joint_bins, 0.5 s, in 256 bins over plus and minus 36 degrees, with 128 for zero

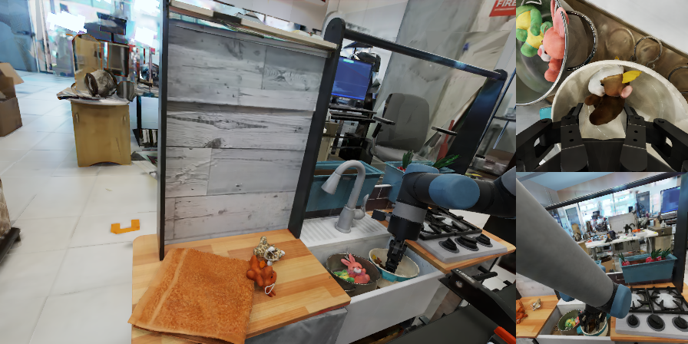R joints -206 -25 85 -129 -83 -57, 605 -111 55, -25 26 -93, 45 -82 -35, 42. Camera 268 480 504, 84 -39 -37, -36 -92 15

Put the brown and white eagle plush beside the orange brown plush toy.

129 126 136 110 126 133 128
